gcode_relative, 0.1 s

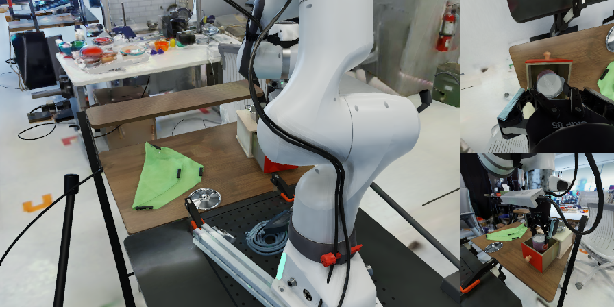R 517 -208 112, 0 0 -100, 16 99 0, 65. Camera -445 389 743, 77 -35 -53, -41 -91 0

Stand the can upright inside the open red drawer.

G91 G1 X0.2 Y-0.3 Z-6.5 A0.0 B0.0 C0.0 S30.2
